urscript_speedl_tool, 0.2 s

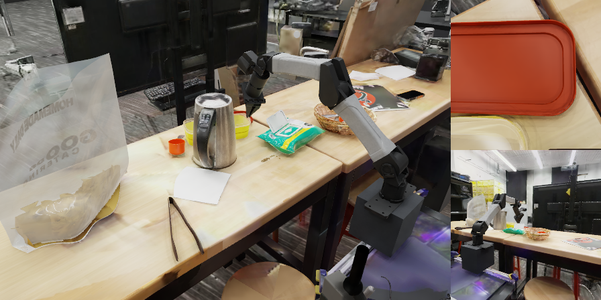R 87 604 1246, -23 85 47, 96 11 27, 3. Camera 679, 0 52 85, 100 0 0

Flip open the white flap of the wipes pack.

speedl(in_tool([-0.004, -0.002, 0.000, 0.00, -0.01, -0.01]), a=5)
rq_move(255)
